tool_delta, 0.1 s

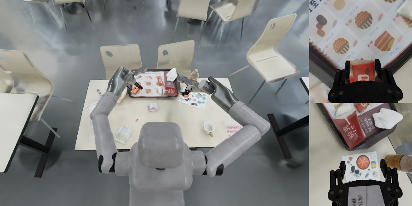R 223 1020 654, -33 81 49, 45 -32 83, 69. L -115 1128 745, 27 92 30, 72 1 -70, 48. Camera 1198, 1 89 46, 100 -1 0

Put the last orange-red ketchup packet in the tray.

R500500500500500500501 L509501508501503496457
